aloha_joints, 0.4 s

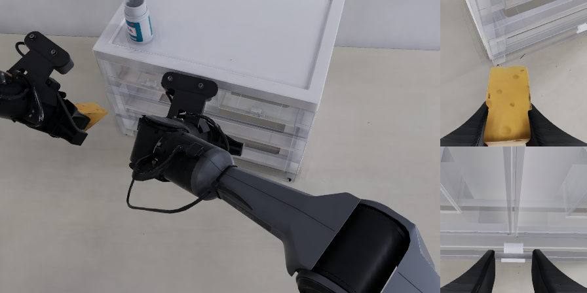R joints 47 132 -109 -42 61 86, 409 46 109, 62 -15 -77, -24 -97 0, 29. L joints -1 95 -66 -28 44 58, 393 238 164, 41 -31 -86, -62 -79 -1, 24. Camera 8 -7 706, 53 3 -85, 5 -100 0
[-0.024, 1.659, -1.148, -0.493, 0.770, 1.009, 0.24, 0.814, 2.300, -1.909, -0.728, 1.071, 1.494, 0.29]

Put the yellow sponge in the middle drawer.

[-0.157, 1.563, -1.144, -0.338, 0.729, 0.615, 0.13, 0.975, 2.211, -1.737, -0.755, 1.115, 1.682, 0.18]
